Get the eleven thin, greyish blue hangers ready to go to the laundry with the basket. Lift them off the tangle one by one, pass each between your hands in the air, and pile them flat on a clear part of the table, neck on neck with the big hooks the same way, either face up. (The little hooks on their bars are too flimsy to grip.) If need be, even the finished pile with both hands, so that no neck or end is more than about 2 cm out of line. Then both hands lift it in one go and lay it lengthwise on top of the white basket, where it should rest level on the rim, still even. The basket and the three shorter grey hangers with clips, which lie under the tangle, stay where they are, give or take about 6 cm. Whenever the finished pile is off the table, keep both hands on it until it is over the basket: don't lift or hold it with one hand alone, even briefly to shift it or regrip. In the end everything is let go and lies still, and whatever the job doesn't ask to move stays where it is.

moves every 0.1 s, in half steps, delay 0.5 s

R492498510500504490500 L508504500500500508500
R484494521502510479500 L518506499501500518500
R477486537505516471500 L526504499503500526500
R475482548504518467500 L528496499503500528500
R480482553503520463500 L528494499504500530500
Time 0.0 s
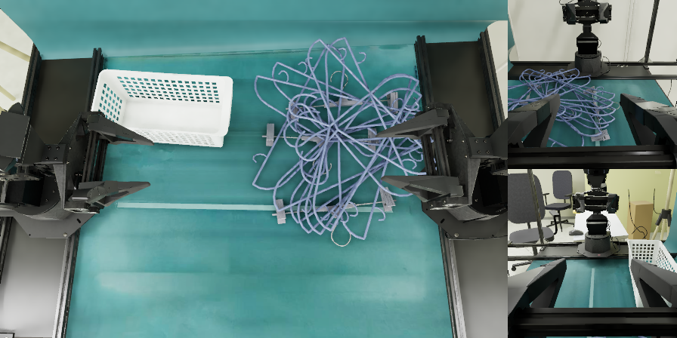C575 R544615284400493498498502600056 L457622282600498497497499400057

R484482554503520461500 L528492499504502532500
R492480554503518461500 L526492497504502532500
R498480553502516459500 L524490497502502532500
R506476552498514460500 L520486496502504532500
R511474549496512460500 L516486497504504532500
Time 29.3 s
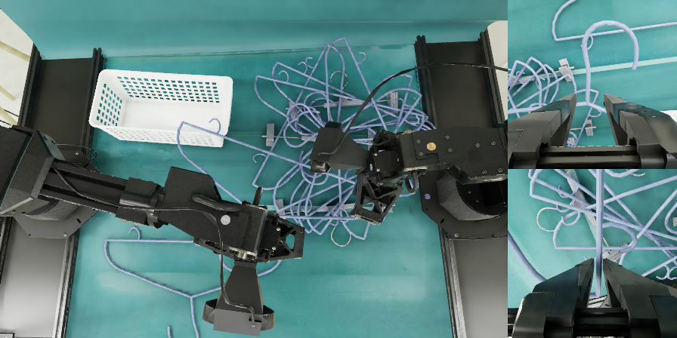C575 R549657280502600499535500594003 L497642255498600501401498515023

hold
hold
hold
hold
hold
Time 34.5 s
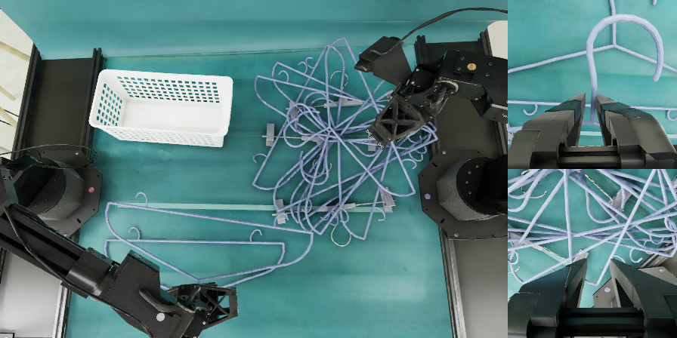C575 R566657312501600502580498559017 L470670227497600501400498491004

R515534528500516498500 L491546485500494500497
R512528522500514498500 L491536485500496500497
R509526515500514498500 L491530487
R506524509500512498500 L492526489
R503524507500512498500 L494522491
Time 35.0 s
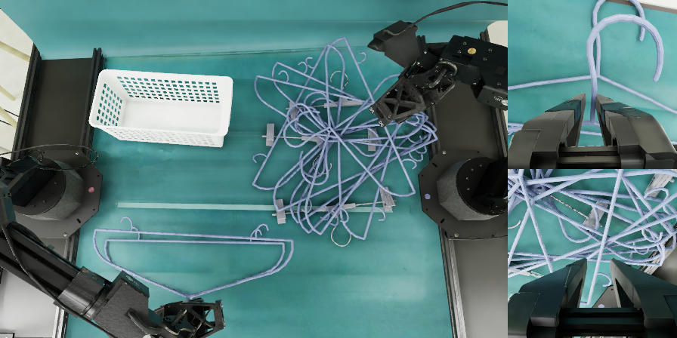C575 R571663321501600503588498547017 L466679221499600500402499483004

R503522506500512498500 L493522493
R503522506500510498500 L492520491
R505522505497510496500 L495520493
R505520505497510496500 L495518493
R505516503498506498500 L495514493
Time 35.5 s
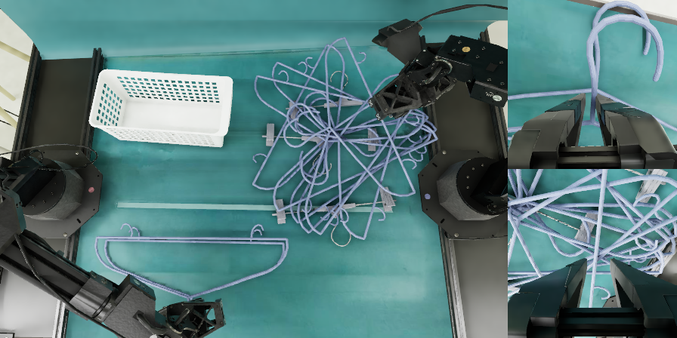C575 R573667324501600504592498539017 L465685220499600500402499480004

R502510502 L495506493
R502508500 L495504493
R500506500 L495504493
R502506500 L495504493
R502506500 L495502493
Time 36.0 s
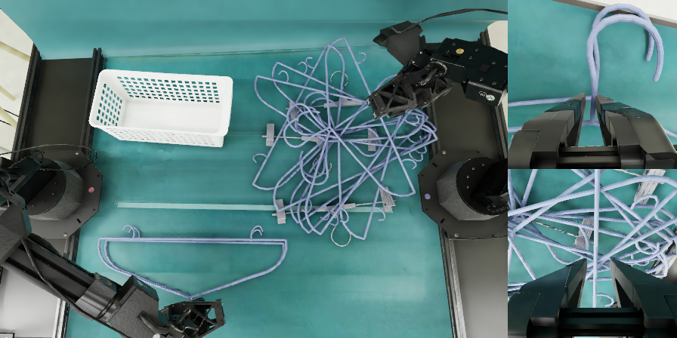C575 R574670325501600504594498533017 L465688219499600500402499480004

R502506500 L495502495
L497500496
hold
hold
hold
hold
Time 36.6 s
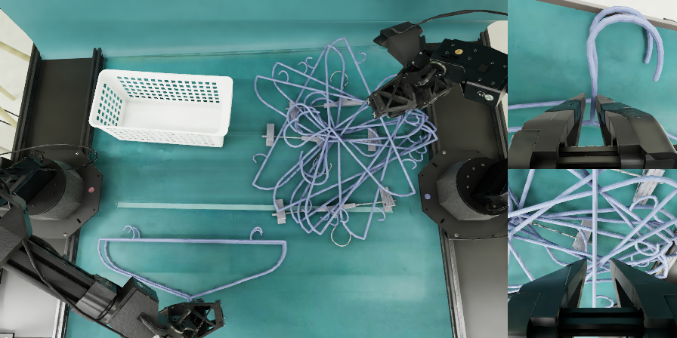C575 R574671326502600503594497533017 L464689219499600500402499481004

hold
R500524498 L500512500
R500550498 L500524500
R500568498502502498500 L502530500
R500572498 L500532500
R500556498 L500526500
R498542498 L500518500
R497522496 L500510500
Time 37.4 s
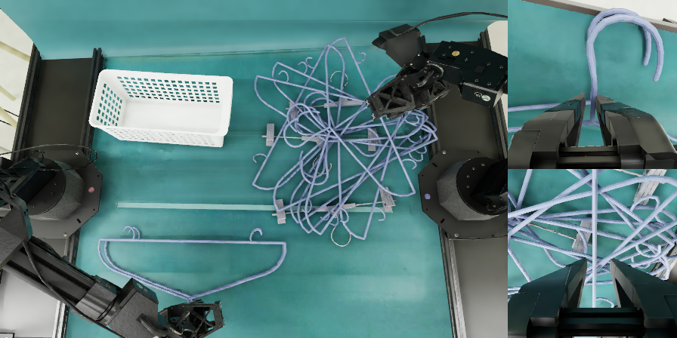C575 R574675326502600503594497533017 L464691218499600500402499481004

R497510496
R499502496
hold
hold
hold
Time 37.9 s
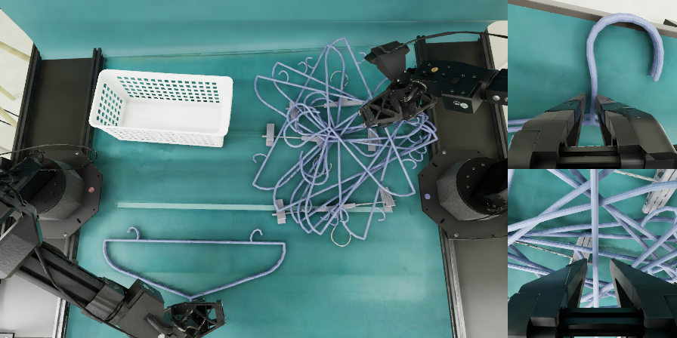C575 R574686326503600503595496531017 L464696218499600500402499481004

hold
R500500498500498500483 L498498500500500500514
R500500500500500500483 L498500500500500500512
R498500500500500500494 L500500500500500500509
hold
hold
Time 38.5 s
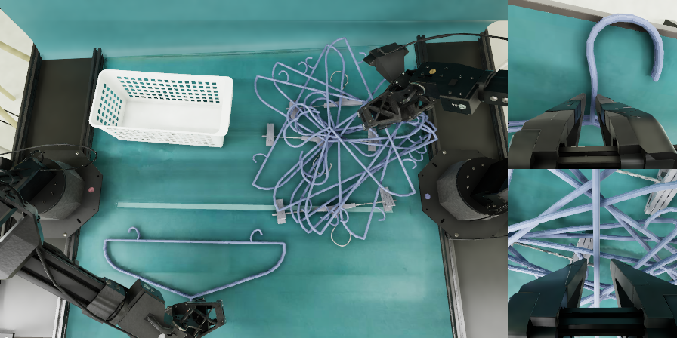C575 R574686326503600503595496531017 L464696218499600500402499481004

hold
R500480500 L500478500500500500509
R500462500 L500458500500500500509
R495440505500494502498 L504432499500500498505
R487428509501488504498 L509412496
R478424504501480504498 L513402495497504494500
R470424502499476504498 L514400497495508497500
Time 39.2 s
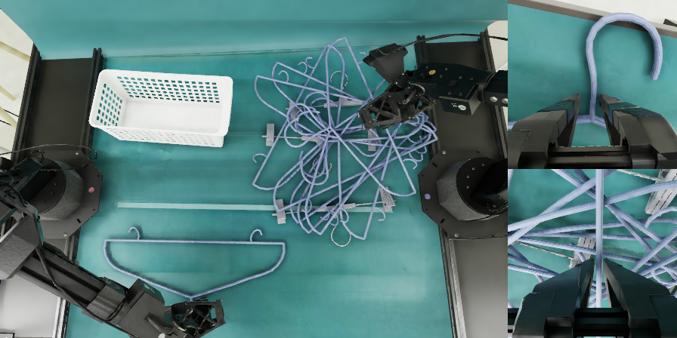C575 R574686325504600503595496532003 L464696219498600501402498481019

R460430491499474504498 L517402503495512497500
R452436485499474504498 L518402507495514497500
R447444478498474502498 L525404514497516494500
R442450472499474504498 L526406519497516496500
R439458467499476504498 L532406527497516496500
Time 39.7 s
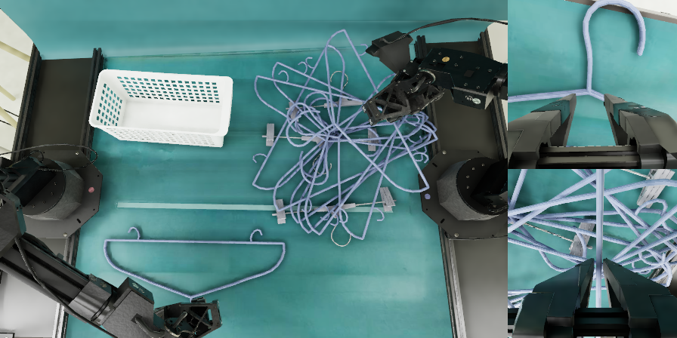C575 R573673325504600502591496541003 L463682220497600502401498483024

R436466465498478502498 L532408530497516496500
R436470461498480502498 L538412538495518495500
R436474461498482502498 L540416539495518495500
R435478459499484504498 L544424549495518497500
R435480459498484502498 L545428553497518496500
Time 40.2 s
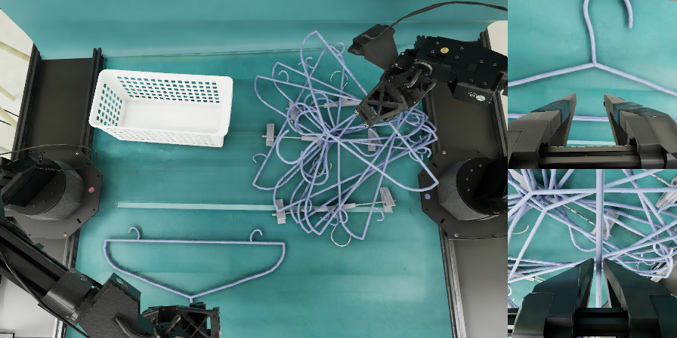C575 R562663319503600501582497557003 L465665222497600503400497497024

R435480457499484504498 L548436558497518496500
R435482457499486504498 L550442562497518496500
R435484457499488504498 L551454566497518496500
R436486455498488502498 L552464568498516498500
R436488455498488502498 L554476569498516498500
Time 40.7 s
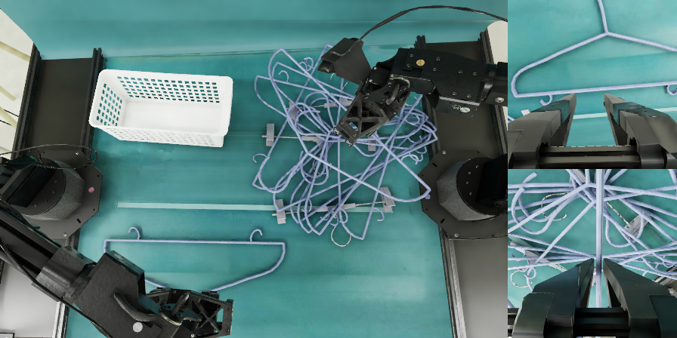C575 R549659311503600500573498568003 L473651231497600502401497513024

R438488455498488502498 L554482567498516498500
R456488472501492504498 L537488546498508498500
R461488475501494504498 L534492540500506498500
R463490477499494504498 L531494537498508500500
R463490477499494504498 L534496538498508500500
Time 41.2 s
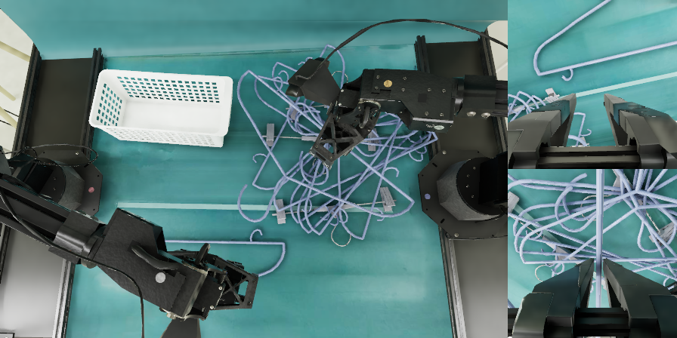C575 R537658301503600499566499576003 L482643244498600501404498528024

R470490481499496504498 L528494537500504498500
R473488485 L524494530500504498500
R477488486501498504498 L521494523
R479490486 L521496523498504498500
R479488488499496504498 L519496523
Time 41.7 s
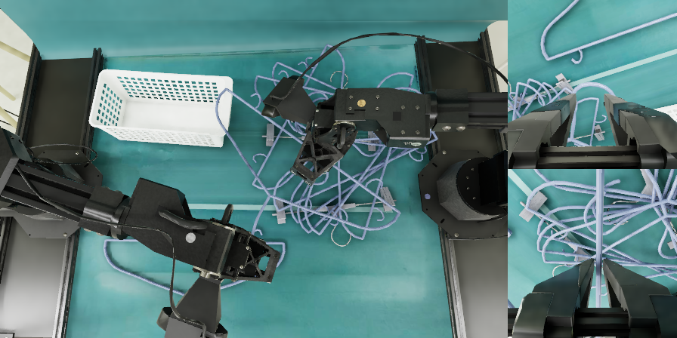C575 R529658294503600499561499579003 L489642253498600501407498536024

R480488492 L516496521
R480488494 L516496521498502498500
R482488491501496504498 L516496519
R486488492 L513494516
R489488496 L510494510
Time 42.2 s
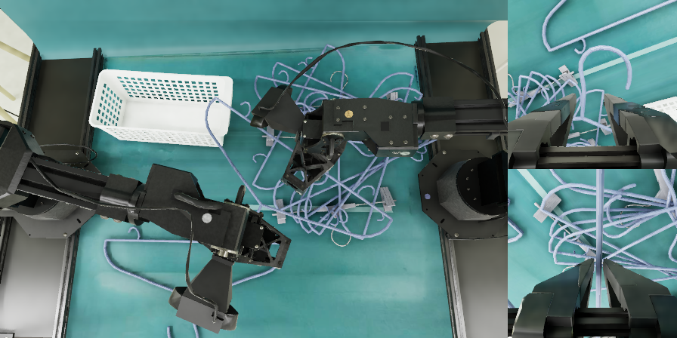C575 R525658291502600499560499580003 L492642256498600501408498539024

R492488500 L507494507
R492486502 L505494505
R492488502 L505492505
R494490501 L505492505
R496492501 L505496505
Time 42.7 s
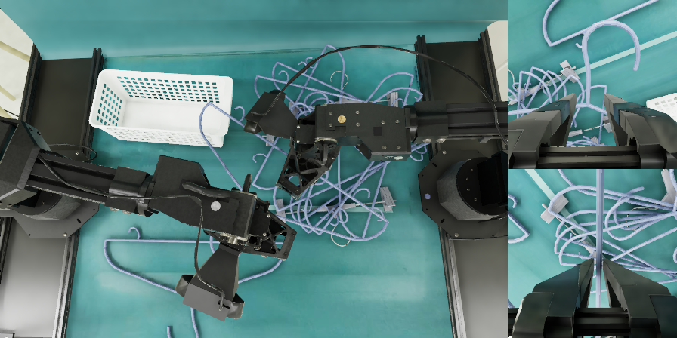C575 R523658290502600499558500581003 L494643259498600501408498540024

R500496500 L505498505
L503498504
hold
hold
hold
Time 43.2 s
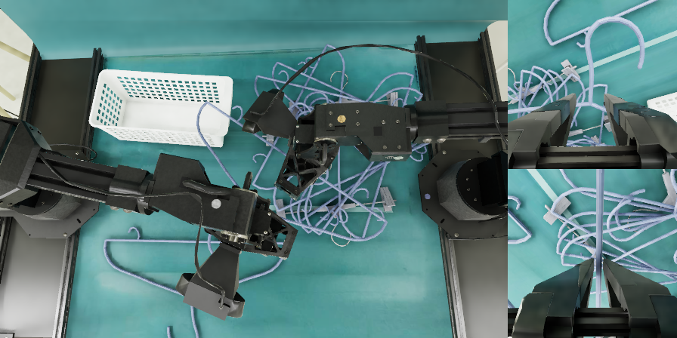C575 R522657290501600499558500581003 L494642260498600500408498540024

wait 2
L503520504
L505538507
L503556507502500502500
L500564510
L497554507
L495540507
L495524505
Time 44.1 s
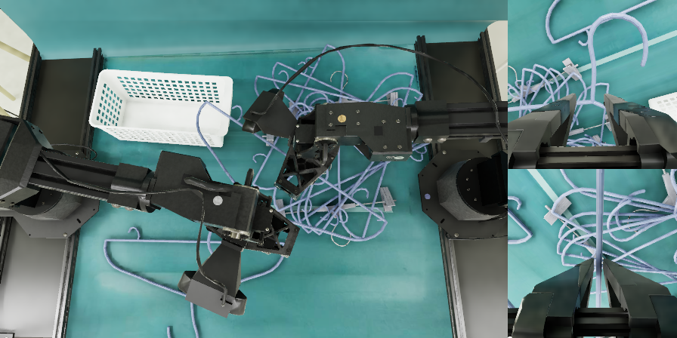C575 R522656290501600499558500581003 L495644260500600500408500540024

L494518503
L494512503
L495510505
L495510505
L495510505
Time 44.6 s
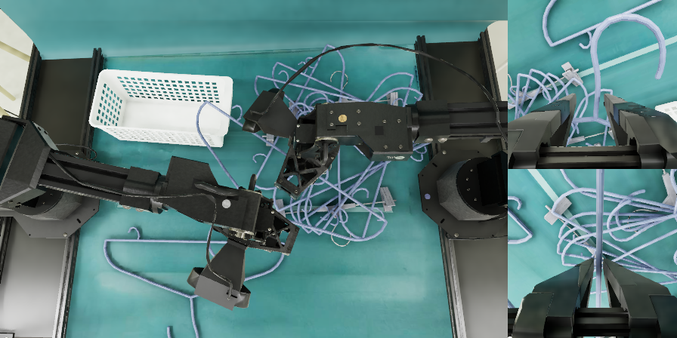C575 R522656290501600499558500581003 L496652261500600501408499540024

L496508503
L498504500500498502476
L498502500500498500476
L498502500500498500489
hold
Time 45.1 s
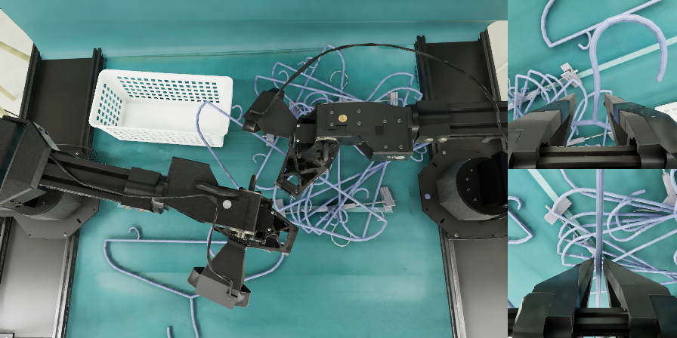C575 R522656290501600499558500581003 L496653261499600501408499540024

hold
hold
R500500500498500498515
R500500500498500498515
R498500502500502500511 L500496498
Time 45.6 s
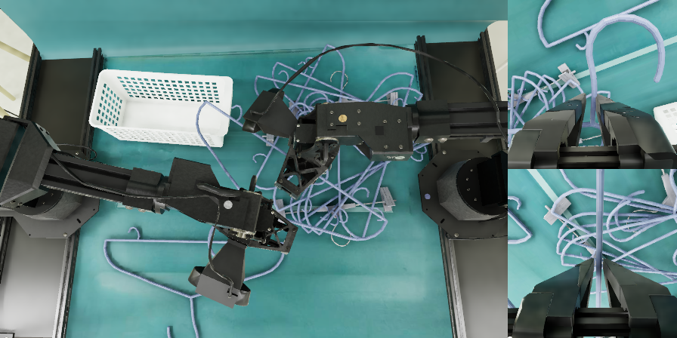C575 R522656290501600499558500582003 L496654261498600501408498540004

R498500502 L502496500
L502496500
L502496500
L502496500
R498474500 L502504500
R500450500 L502516500
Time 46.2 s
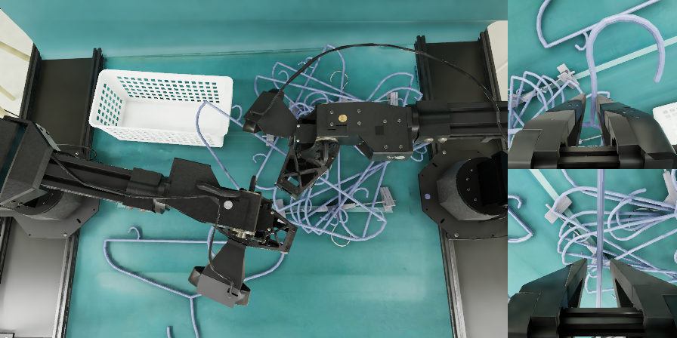C575 R522656289501600499558501581016 L495654261498600501408498540004

R502454500500488500500 L487516484500496500497
R506470499502478500500 L472516469500494502497
R516488499502466500500 L457508447500492500497
R524496497504458499500 L450506430500492498497
R538506495504456497500 L445508425500490498497
R547518491504456497500 L443510427500488500497
R557526489504454497500 L446514431500488500497
R563532488503454495500 L446516431500488500497
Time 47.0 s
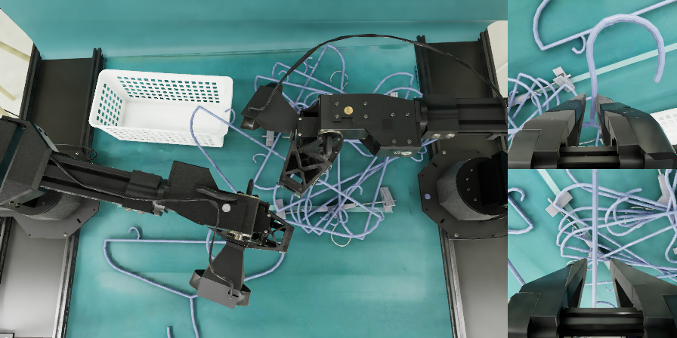C575 R522650290501600499549500587016 L492657259498600501406497534004

R567538487503454495500 L446520431500486500497
R567544487503454495500 L446520431500484498497
R567550487503454495500 L448528432500484500497
R567556487503454493500 L448532432500484500497
R563560490503454493500 L451538436500480500497
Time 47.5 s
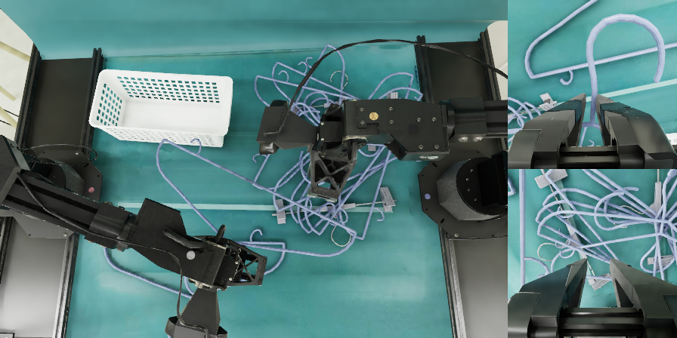C575 R532652289501600502518497598016 L481660244498600502403498523004

R561562490503454493500 L453544436498480500497
R551564490503454493500 L460554442500478500497
R545566491502456491500 L466564448500476500497
R529548492503470493500 L476552468502484502497
R521540494503476493500 L483552477502488502497
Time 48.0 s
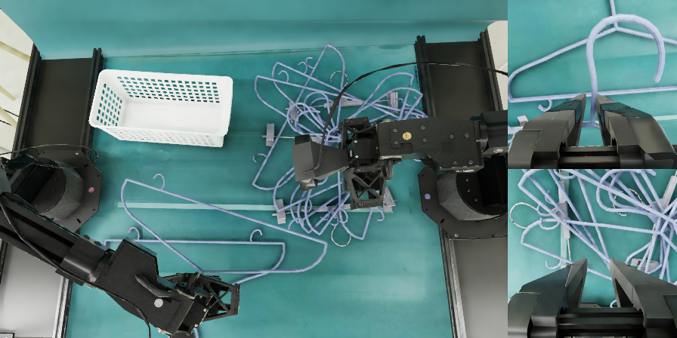C575 R545661287502600506483495598016 L471665231499600501400499506004

R515538495501476494500 L489554484502486502497
R513538495501476494500 L491556485502486502497
R514534497500482492500 L491546485502492502497
R513526495500474492500 L490540490
R511520496500464490500 L491536494
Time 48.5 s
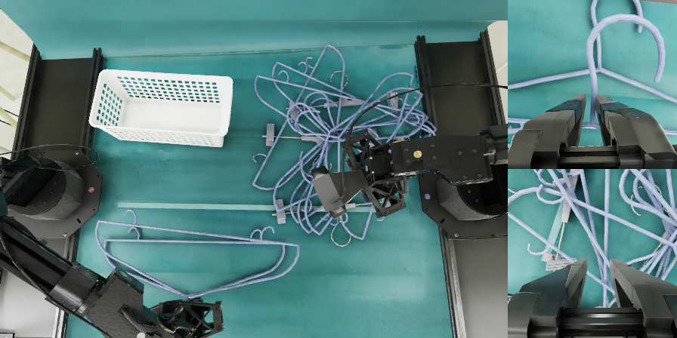C575 R551671286502600508458493590016 L466674221500600500401500489004

R511516496500464490500 L489534494503502504497
R511516496500466490500 L491530496
R511516496500468490500 L489530496
R511516496500468490500 L489530494
R511516496500470490500 L489530494
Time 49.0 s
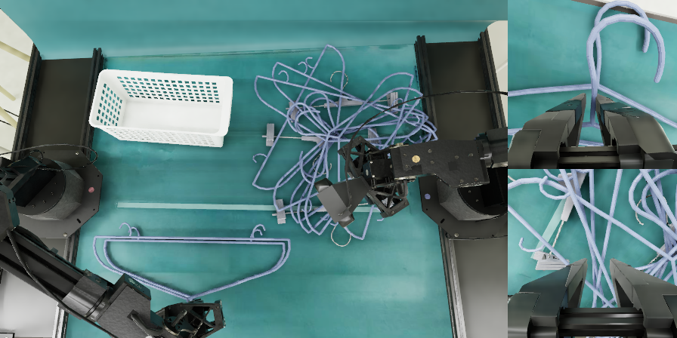C575 R552674286501600509442493581016 L466681219500600500402500481004

R511516496500480492500 L489524496
R511516496500490492500 L489518496
R511516494498494492500 L489512496
R511516494498496492500 L489512496
R511516496500498492500 L489512496
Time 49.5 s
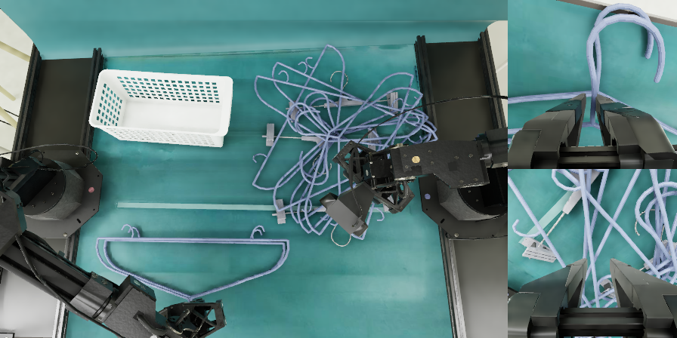C575 R552674286501600509424494565016 L465685219500600500402500480004

R513516495500498492500 L489512498
R509510496 L493510497
R506506499 L496508499
R506504499
R502502498
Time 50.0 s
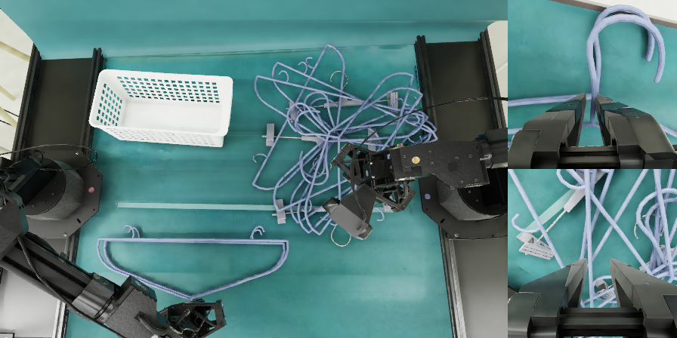C575 R552675286501600509422495562016 L465686219499600500402499481004

R502502500
hold
hold
hold
hold
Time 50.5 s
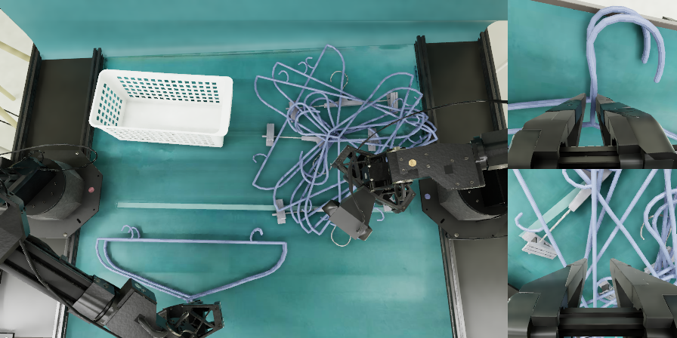C575 R553676285504599510421497561016 L464687219499600501402499481004

R498526500 L500512500
R500552500 L500524502
R498570502 L500532500
R498574502 L500532500
R498558502 L500526500
R501542504 L500518502
R501522504 L500508502
R501510504
R501502504
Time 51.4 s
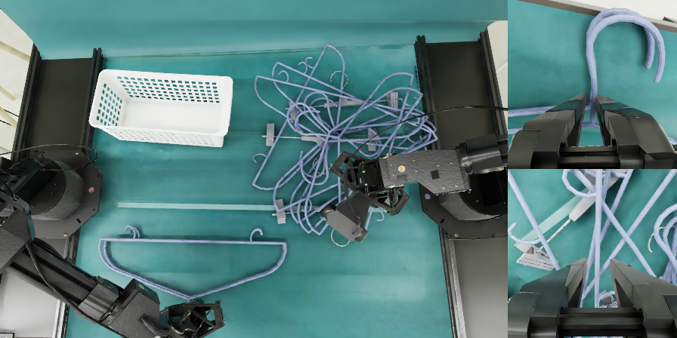C575 R554686285504599509420498560016 L464692219499600501402499481004

R501502504
hold
hold
hold
R500500502500500502484 L500500500500500500514
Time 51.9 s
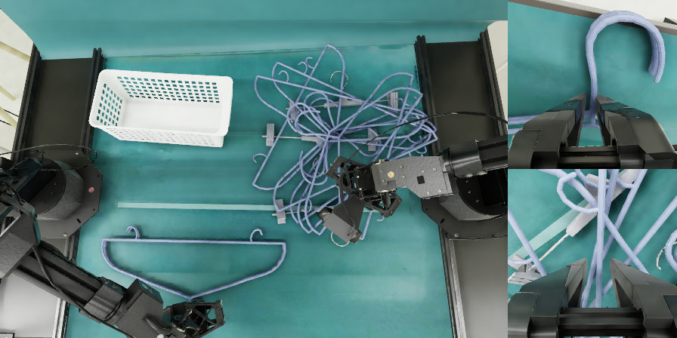C575 R554692285504599509420497560016 L464694219499600501402499481004

R500500500500500502484 L500500500500500500513
R498498500500500502494 L500500500500500500509
hold
hold
hold
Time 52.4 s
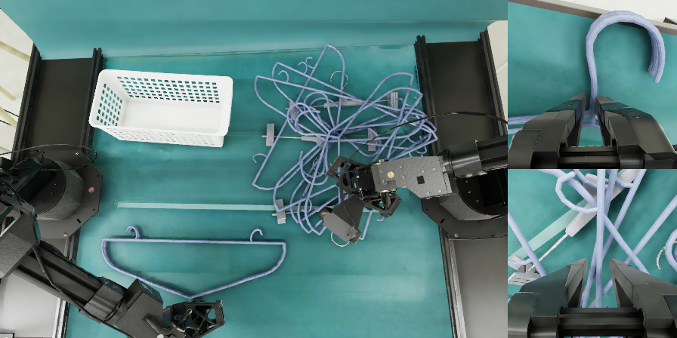C575 R554692285504599510421497561011 L464694219499600501402499481005

R498480500 L500480500500500500509
R498462500 L500460500500500500509
R504448499500494500498 L502432500498500498505
R504440499498486500498 L509408496
R508438498496474501498 L516398497495508495500
R510438498496468499498 L516396499495518495500
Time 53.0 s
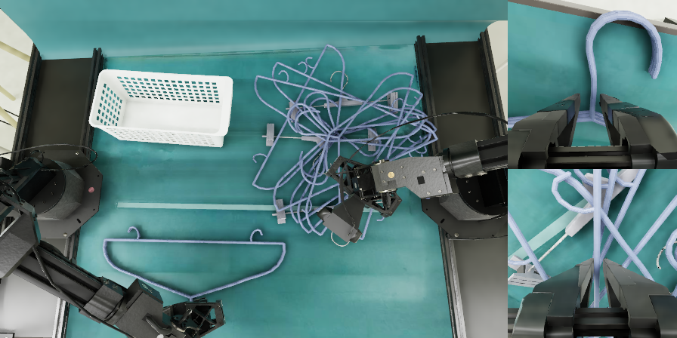C575 R554691285503599510421497561003 L464694219498600501402499481019

R510442500496466499498 L517396505495528495500
R512446500496464499498 L521396512495532495500
R508448498496462499498 L525400522497536496500
R504450497496462499498 L527402525497538496500
R497452496496462501498 L530404531495538497500
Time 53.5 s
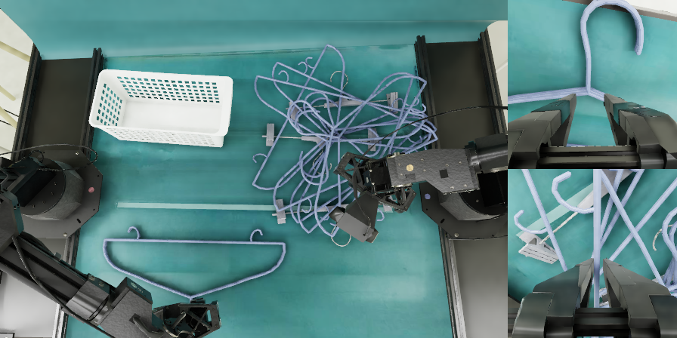C575 R557680285504600509413499550003 L463681220497600503401497487023

R495456495496462501498 L531406537495540495500
R489458494496462499498 L535412544495540495500
R484460493496462499498 L536416548495542495500
R478464492496460499498 L539424556497542494500
R474466491496460501498 L540430562497542496500
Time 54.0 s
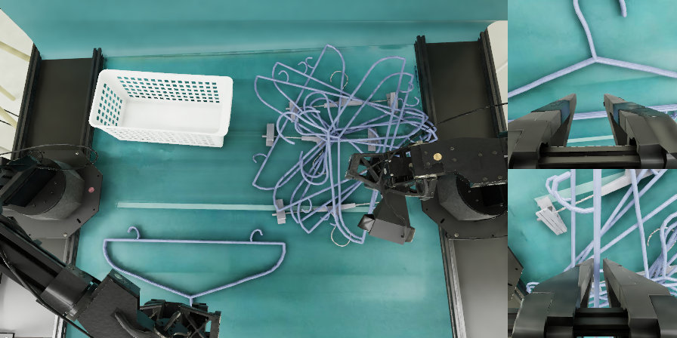C575 R560670284503600507403501523003 L465663224496600503402496518023

R467468488496460501498 L543440565497540496500
R462472485496460499498 L544446569495540497500
R456476484496460499498 L545454573495538497500
R452480481496460499498 L543460573497536496500
R444482476496460499498 L545468575497534496500
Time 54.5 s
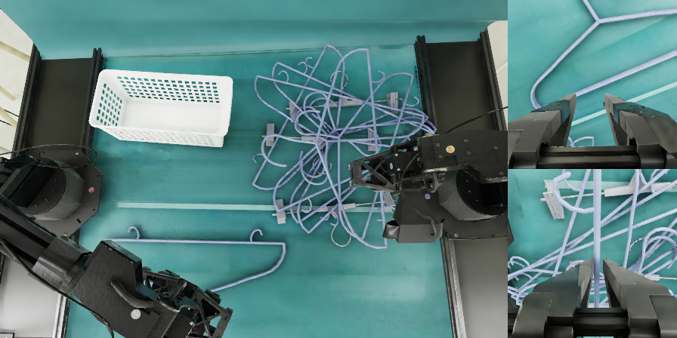C575 R558663283502600506400502492003 L472650234497600503414496551023

R440484473496460499498 L545476573497532496500
R457488480496472499498 L532486551497520496500
R462492481498476498498 L527492546498516498500
R460492481498476500498 L528492539498516498500
R459494479498476500498 L528492541500516498500
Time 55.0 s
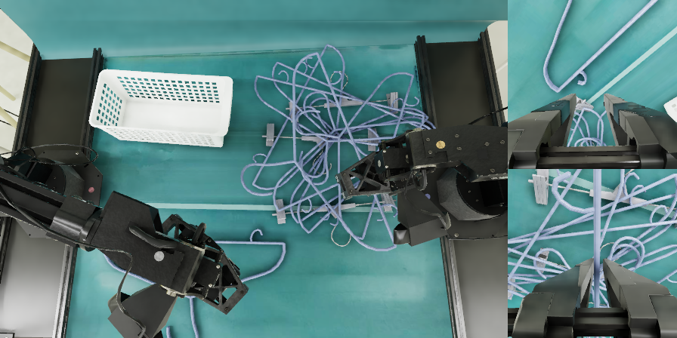C575 R550658281501600504407502464003 L480643249497600502435497576023

R468492482498482500498 L523492536500512498500
R472494483498484500498 L520492531500510498500
R475494484498486500498 L517494527500508498500
R477496486498486500498 L515494524500506498500
R479496486498488500498 L515494524500504498500
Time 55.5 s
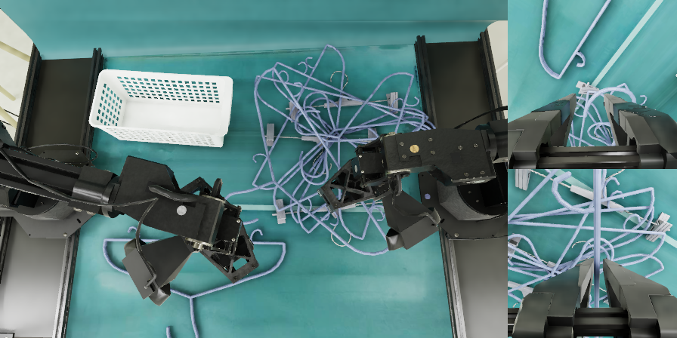C575 R542657278501600502415502448003 L486642260498600501448498586023

R479494486498488500498 L514492522500504498500
R479494486498488500498 L514492522500506498500
R481496485498490500498 L515494524
R485496487498492500498 L512494518
R490496490498494500498 L509492513
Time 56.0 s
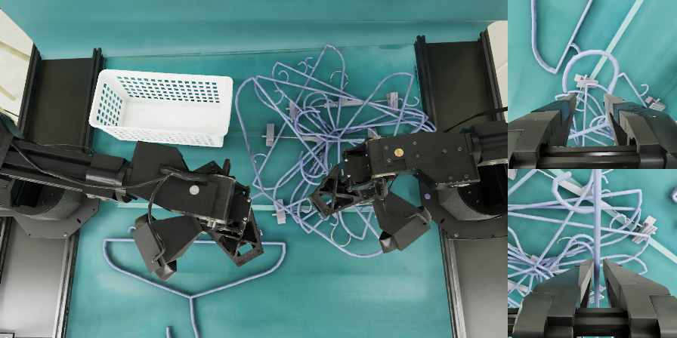C575 R538657277501600502419502441003 L488643264498600502454498589023

R492494491 L505490507
R494496491 L505490505
R494496491 L505494505
R495496493 L503496506
R497496493
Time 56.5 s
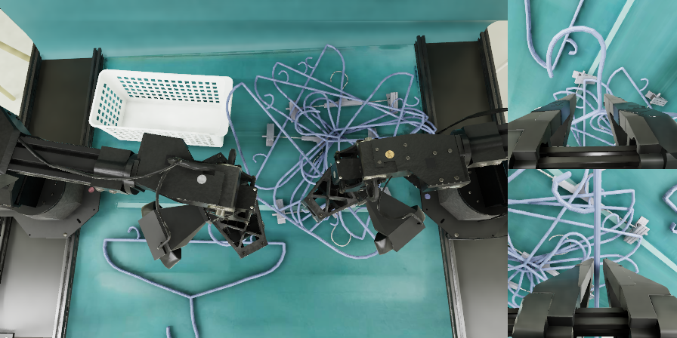C575 R536657276501600501421501439003 L490643267498600502457498590023

R497498496
hold
hold
hold
hold
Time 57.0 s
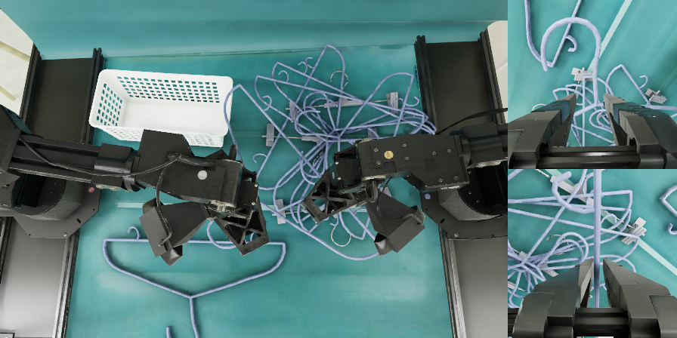C575 R535656275501600501422501438003 L491642268499600501457498590023

L503520504500502500500
L506538511
L504552511
L500560510
L497552505
L496540503
L493526503
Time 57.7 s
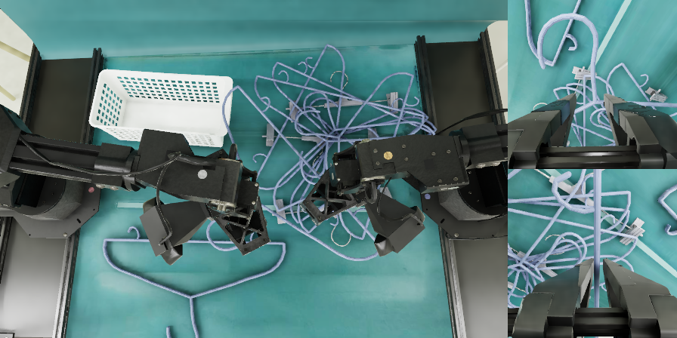C575 R535656275500600500422501437003 L492643268500600501458499591023

L493516503
L494510501
L492510502
L492510502
L492510502
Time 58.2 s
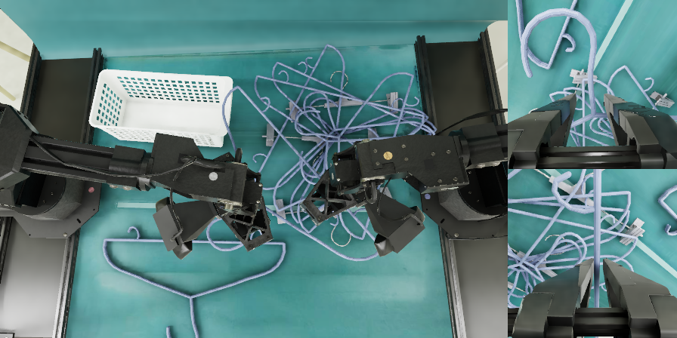C575 R535656275501600500422501437003 L493652269500600501458499591023

L496506501
L498504500498500502477
L498502500498500500477
L498502500498500500490
hold
hold
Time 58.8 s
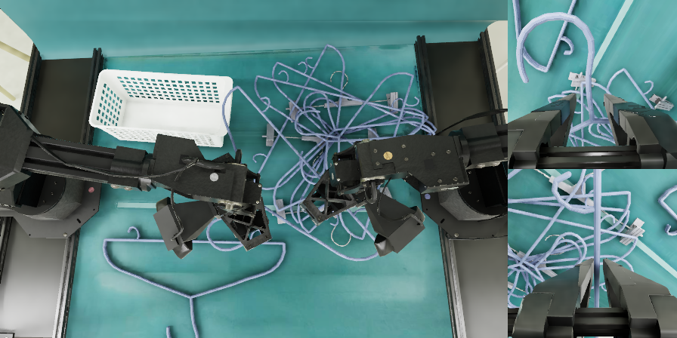C575 R535656275501600500422501437003 L492653269499600501458498591023

hold
R500498500500500500515
R500498498500500500515
R500498500500498500512
L502496500
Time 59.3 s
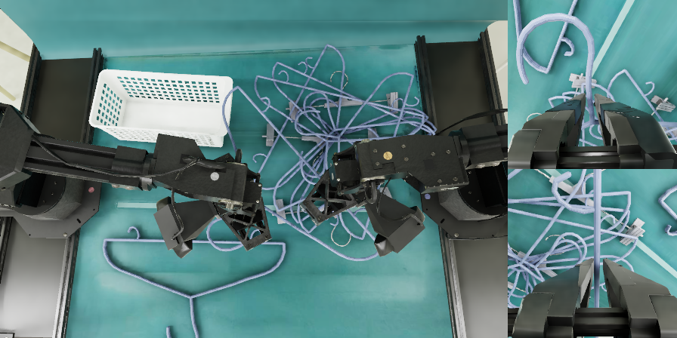C575 R535656275501600500422501437003 L492653269499600500458499591004

L502496500
L502496500
L502496500
R500474500 L502504500
R500448500 L502514500
R502454502502512502500 L489516484502496500497
